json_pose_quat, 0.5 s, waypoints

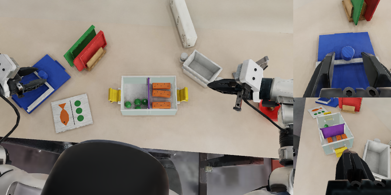R 307 -153 125, 11 87 -48, 99 -13 1, 0. L 291 328 36, 63 -52 -58, -63 -77 0, 41. Camera 76 -27 682, 30 5 -95, 17 -99 0
{"right": {"position": [0.307, -0.153, 0.125], "rotation": [0.334, -0.645, -0.571, -0.383], "gripper": 0.000}, "left": {"position": [0.291, 0.328, 0.036], "rotation": [0.155, 0.836, -0.299, 0.434], "gripper": 0.041}}

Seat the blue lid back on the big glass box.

{"right": {"rotation": [0.334, -0.645, -0.570, -0.384]}, "left": {"position": [0.299, 0.322, 0.028], "rotation": [0.158, 0.836, -0.301, 0.430], "gripper": 0.042}}
